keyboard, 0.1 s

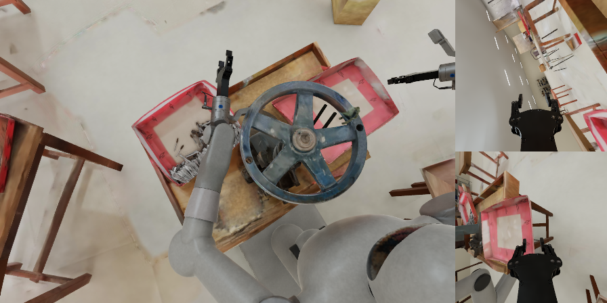R 615 951 457, -68 72 16, 70 56 44, 37. L -5 824 463, 7 3 100, -35 94 0, 62. Camera 1014, 0 98 20, 100 0 0

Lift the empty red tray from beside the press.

R> a6 f8 w1 q1 l1 x6
